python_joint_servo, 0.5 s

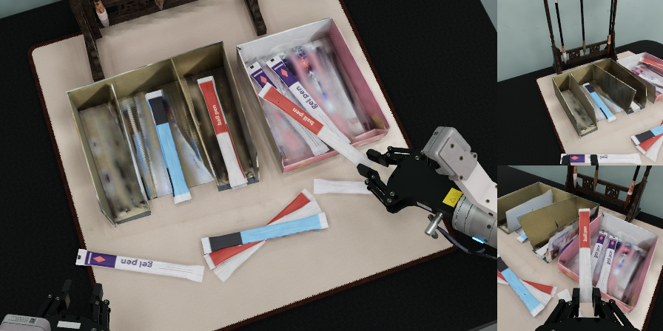R joints 55 76 -99 -110 63 -14 -8, 436 -193 96, 72 55 -41, 62 -78 4, 17. L joints -2 87 48 -137 -65 -1 31, 364 199 147, 82 -34 -47, -38 -92 0, 28. Camera 179 49 1000, 31 -9 -95, -28 -96 0
right.servo_j([0.956, 1.325, -1.736, -1.916, 1.098, -0.249, -0.133])
right.gripper.move(0.017)
left.servo_j([-0.043, 1.512, 0.836, -2.389, -1.132, -0.013, 0.545])
left.gripper.move(0.028)

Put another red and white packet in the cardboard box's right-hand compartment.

right.servo_j([0.896, 1.053, -1.723, -2.032, 1.108, -0.183, -0.695])
right.gripper.move(0.012)
